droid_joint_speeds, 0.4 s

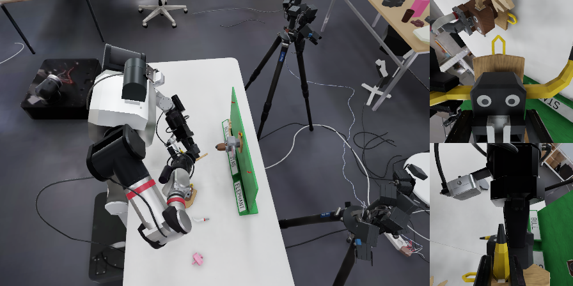R joints -44 -60 85 -122 26 13 -68, 178 8 185, 18 84 -51, 85 13 51, 16. L joints 5 43 -30 -116 85 22 -69, 207 69 167, 39 -79 -47, 34 60 -72, 56. Camera 231 -695 1285, 7 57 -82, 99 -13 0

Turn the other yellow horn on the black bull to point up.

[0.03, -0.13, -0.01, -0.14, 0.01, 0.01, -0.01, 1.00, -0.01, 0.00, 0.00, 0.00, -0.01, 0.00, -0.02, 0.83]
